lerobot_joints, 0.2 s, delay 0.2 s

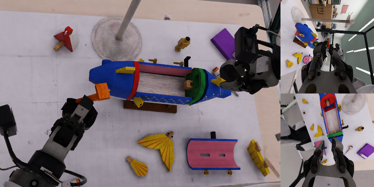R joints -27 -24 11 -99 -16 -39 43, 353 -192 220, -2 61 -79, 92 -29 -25, 24. L joints 86 -28 -22 -117 -23 -30 35, 289 128 271, 84 -53 -11, 11 -3 99, 5. Camera 147 199 852, 26 -28 -92, -8 -96 27
{"right_j1.pos": -27.2, "right_j2.pos": -24.1, "right_j3.pos": 10.7, "right_j4.pos": -98.7, "right_j5.pos": -16.2, "right_j6.pos": -38.5, "right_j7.pos": 42.8, "right_grip.pos": 20, "left_j1.pos": 85.8, "left_j2.pos": -28.5, "left_j3.pos": -22.0, "left_j4.pos": -117.3, "left_j5.pos": -22.8, "left_j6.pos": -29.8, "left_j7.pos": 34.6, "left_grip.pos": 4}

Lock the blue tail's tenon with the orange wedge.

{"right_j1.pos": -25.4, "right_j2.pos": -24.9, "right_j3.pos": 10.5, "right_j4.pos": -98.9, "right_j5.pos": -25.4, "right_j6.pos": -41.9, "right_j7.pos": 44.5, "right_grip.pos": 20, "left_j1.pos": 85.8, "left_j2.pos": -28.5, "left_j3.pos": -22.0, "left_j4.pos": -117.3, "left_j5.pos": -22.8, "left_j6.pos": -29.8, "left_j7.pos": 34.6, "left_grip.pos": 0}
